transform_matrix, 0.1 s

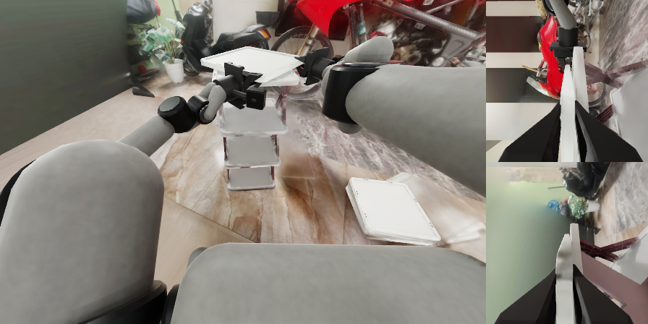R 727 -121 575, 84 54 1, 1 0 -100, 16. L 552 25 574, 65 -76 1, 1 0 -100, 16. Base. Camera 64 58 738, 70 2 -71, 2 -100 -1
right matrix: 0.544 0.009 0.839 0.727 -0.839 0.003 0.544 -0.121 0.002 -1.000 0.010 0.575; gripper: 0.016
left matrix: -0.756 0.007 0.654 0.552 -0.654 -0.003 -0.756 0.025 -0.004 -1.000 0.007 0.574; gripper: 0.016
base: 0.000 0.000 0.000

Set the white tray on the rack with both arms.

right matrix: 0.544 0.008 0.839 0.727 -0.839 0.003 0.544 -0.121 0.002 -1.000 0.009 0.575; gripper: 0.047
left matrix: -0.754 0.009 0.656 0.553 -0.656 -0.005 -0.754 0.026 -0.004 -1.000 0.010 0.575; gripper: 0.047
